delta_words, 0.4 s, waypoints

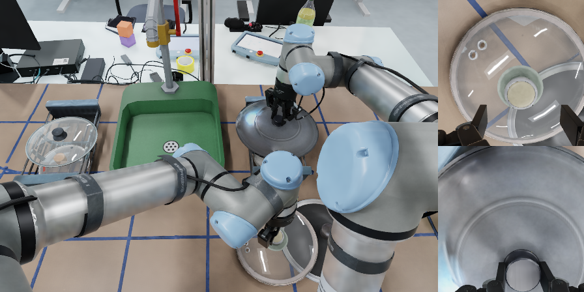R 223 706 673, 1 100 -2, 67 -3 -74, 38. L 176 738 295, 15 99 2, 62 -11 78, 75. Camera 869, 2 79 62, 100 -3 0

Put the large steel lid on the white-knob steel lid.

R right 1 down 1 near 1 tipaway 0 close 31 L down 1 tipaway 0 open 1
